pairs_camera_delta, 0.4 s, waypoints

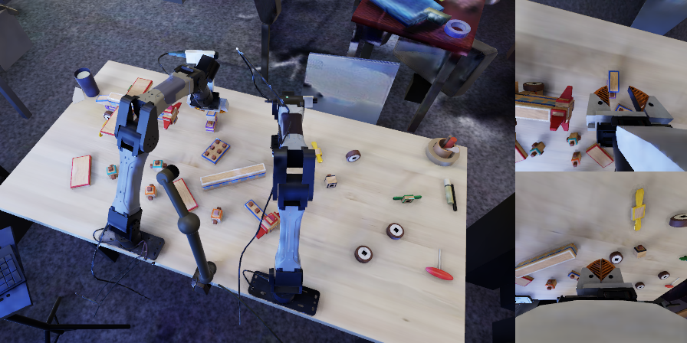R 102 -24 1136, 8 58 81, 100 0 -9, 0. L -172 -228 1266, 8 18 98, 99 11 -10, 58. Camera 1037, 0 -53 -85

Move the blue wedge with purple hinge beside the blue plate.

R: position x=+0 y=+0 z=+0 | L: position x=-2 y=+16 z=+26 rotation rx=-2.4 ry=-1.0 rz=+1.1 grip=-1
